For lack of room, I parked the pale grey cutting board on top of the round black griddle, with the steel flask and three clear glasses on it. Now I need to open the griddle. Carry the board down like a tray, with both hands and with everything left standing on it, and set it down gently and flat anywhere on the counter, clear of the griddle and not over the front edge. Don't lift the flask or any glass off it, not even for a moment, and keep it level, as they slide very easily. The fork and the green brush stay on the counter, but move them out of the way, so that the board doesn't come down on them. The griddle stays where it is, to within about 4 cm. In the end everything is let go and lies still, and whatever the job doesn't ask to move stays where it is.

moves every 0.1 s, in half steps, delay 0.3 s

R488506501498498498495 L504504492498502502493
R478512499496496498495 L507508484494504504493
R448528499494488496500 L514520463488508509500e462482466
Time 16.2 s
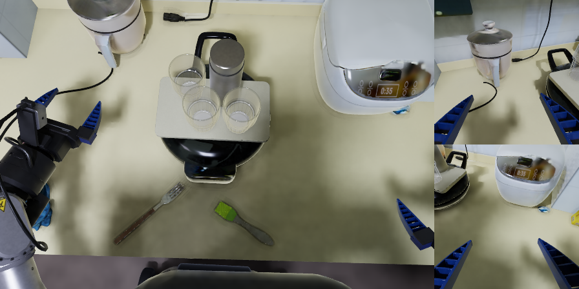C574 R605659272475558577595498532102e590616160 L424664328530529591595498470102e424656202

R426540498490484493500 L521528449485512511500e453474452
R398552497485480491490 L530544424477518517491
R382560496483476491490 L537548410473520519491
R370562495483472491494 L539550402471522520486
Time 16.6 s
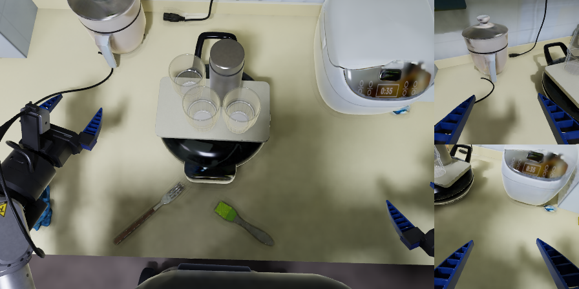C574 R599663272473562574593496537098e591615160 L426666323532535588594500466096e421654199

R370558495483472491500 L539552400469522522490e471466453
R365554487483472491490 L539552400469522522486e474468459
R365550483483472491490 L541552400471524522490
R363546477484472493494 L539552400471524522486
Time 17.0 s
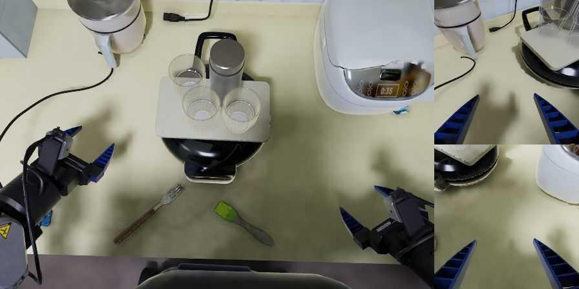C574 R577676270469573561586494551088e593617163 L433676305537555574588505452081e415649189

R364544475486472493500 L541552400469522520490
R364544471484470495490 L541550402471522520487
R413522483490482499490 L525528443483514511491e472476494
R464500498498492502494e509508524 L509506481494504502495e472482499
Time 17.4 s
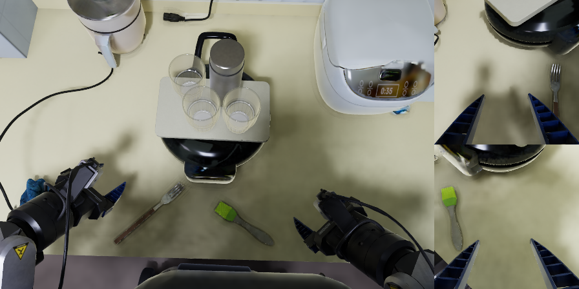C574 R549689265466584543573495568078e594628174 L442688282537578551577505436062e411643182

Re514492507
hold
hold
hold
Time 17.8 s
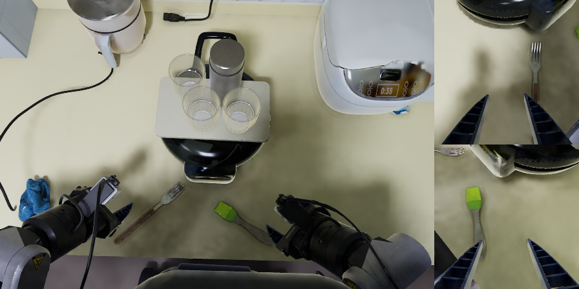C574 R539692263463586536567498574069e592635180 L445691275536583543573504431053e408641181

R488504503 L506504496498502500492
R478508505500498500500 L510508493498502502492
R454520508496494498500 L521518485494504506500
R437530513494490496500e490542575 L533524476490506507500e483500519
R407530513494486494500e479550597 L547530471486510507500e478502529
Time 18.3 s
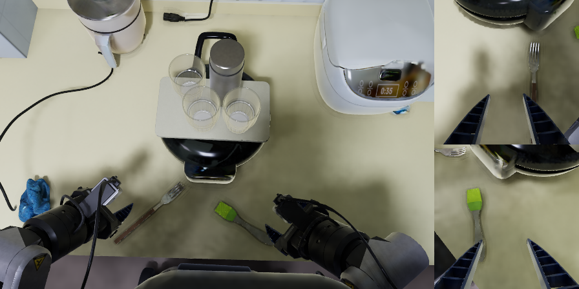C574 R537692264463586536567497574068e592636183 L446692274536583542572504431048e407641181

R394528506492480492500 L548538465485512511500
R396518500494482496500 L543538474488510507500
R420516500496486496500 L533536480492506504500e491506523
R454528496496492496500e497506552 L513536489496504502500e481496517
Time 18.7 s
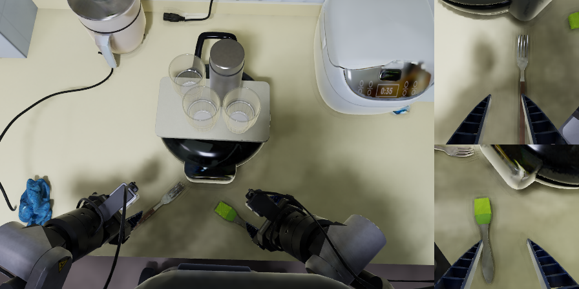C574 R520698265464589528560499580068e587645197 L453699268532589532568502427046e405642185

R482540501e522492537 L504536496
R502542500 L498530500
R504534498 L500522498
R504518498500500500460 L502512500500498500460e490496507
